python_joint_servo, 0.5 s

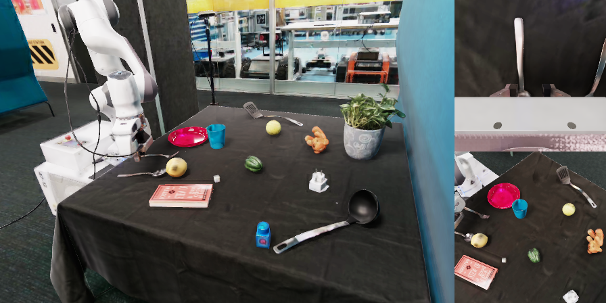R joints -13 -16 -27 -154 -9 142 -8, 316 -257 75, 3 -2 -100, -37 93 -3, 33. Camera 1011 -907 527, -42 78 -46, 90 44 -7
arm.servo_j([-0.234, -0.282, -0.470, -2.686, -0.154, 2.479, -0.143])
arm.gripper.move(0.033)

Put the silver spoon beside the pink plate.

arm.servo_j([-0.209, -0.171, -0.495, -2.614, -0.084, 2.475, -0.205])
arm.gripper.move(0.034)
